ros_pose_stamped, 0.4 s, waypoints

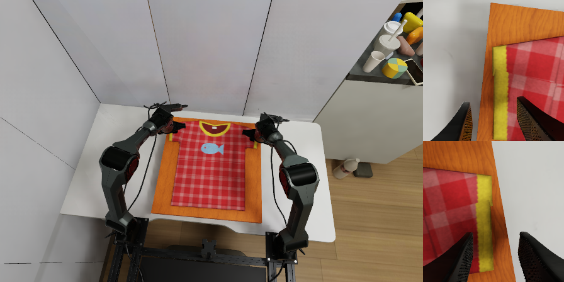R 437 -206 126, 28 -9 -96, -17 -98 4, 39. L 436 223 128, 29 10 -95, 21 -98 -4, 39. Camera -104 -17 1090, 47 3 -88, 10 -99 2
right_pose: {position: {x: 0.4372, y: -0.2060, z: 0.1263}, orientation: {x: 0.985, y: -0.082, z: 0.146, w: 0.034}}
right_gripper: {position: 0.0389}
left_pose: {position: {x: 0.4360, y: 0.2235, z: 0.1283}, orientation: {x: -0.983, y: -0.100, z: -0.150, w: 0.036}}
left_gripper: {position: 0.0395}

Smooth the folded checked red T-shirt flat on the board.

right_pose: {position: {x: 0.4448, y: -0.2041, z: 0.1333}, orientation: {x: 0.983, y: -0.086, z: 0.161, w: 0.021}}
right_gripper: {position: 0.0398}
left_pose: {position: {x: 0.4410, y: 0.2197, z: 0.1337}, orientation: {x: -0.981, y: -0.104, z: -0.160, w: 0.023}}
left_gripper: {position: 0.0397}
